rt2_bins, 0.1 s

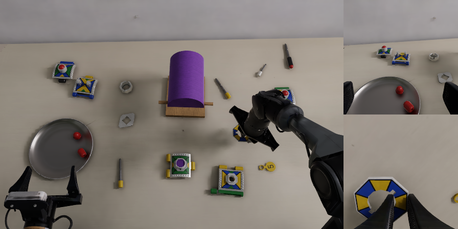R 321 -207 54, 1 0 -100, -73 -68 -1, 15. L 177 313 188, 97 6 -21, 4 -99 -10, 100. Camera 10 -1 872, 43 3 -90, 1 -100 -3

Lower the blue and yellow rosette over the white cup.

0 128 128 126 128 128 128 255 128 128 128 128 128 128 0
